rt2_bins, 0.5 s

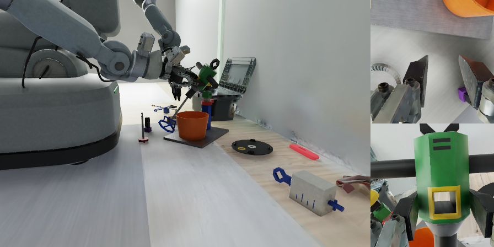R 332 -140 260, 93 24 -26, 12 -91 -40, 50. L 305 148 151, 2 -39 -92, -63 -72 29, 32. Camera 107 -903 331, 21 94 -27, 98 -22 0

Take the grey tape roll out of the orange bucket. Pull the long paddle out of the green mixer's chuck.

0 128 128 128 128 128 128 233 120 36 159 55 111 84 160
